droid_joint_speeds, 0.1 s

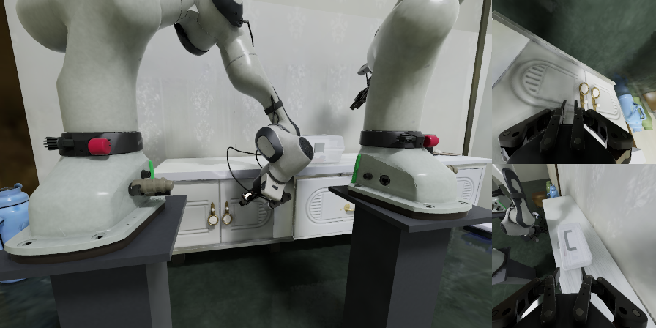R joints -122 29 83 -120 7 110 -112, 427 -552 588, 19 59 -79, 95 -31 0, 49. L joints -33 56 -28 -121 92 110 7, 329 -14 200, 60 42 -68, -59 81 -2, 20. Camera -405 121 498, 96 -19 -19, -19 -98 0

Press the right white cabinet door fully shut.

[0.00, 0.00, 0.00, 0.00, 0.00, 0.00, 0.00, 0.44, 0.15, -0.48, -0.15, -0.42, -0.17, 0.09, 0.05, 0.78]
